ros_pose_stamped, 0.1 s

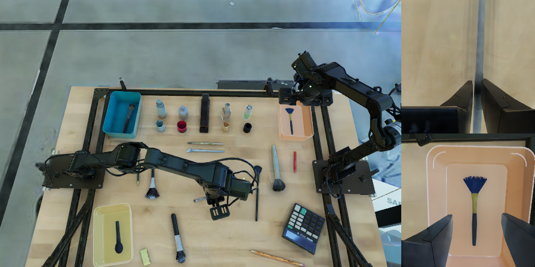R 258 -342 116, 16 -1 -99, -2 -100 0, 43. L -86 -12 42, 0 0 -100, -96 -29 0, 7. Camera -297 22 1046, 41 1 -91, 2 -100 0
right_pose: {position: {x: 0.2577, y: -0.3420, z: 0.1163}, orientation: {x: 0.997, y: -0.011, z: 0.081, w: 0.002}}
right_gripper: {position: 0.0428}
left_pose: {position: {x: -0.0858, y: -0.0121, z: 0.0425}, orientation: {x: -0.802, y: 0.597, z: 0.002, w: 0.001}}
left_gripper: {position: 0.0066}

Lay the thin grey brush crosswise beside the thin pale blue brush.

right_pose: {position: {x: 0.2575, y: -0.3422, z: 0.1161}, orientation: {x: 0.997, y: -0.011, z: 0.081, w: 0.002}}
right_gripper: {position: 0.0435}
left_pose: {position: {x: -0.0511, y: -0.0099, z: 0.0426}, orientation: {x: -0.783, y: 0.622, z: 0.002, w: 0.002}}
left_gripper: {position: 0.0000}
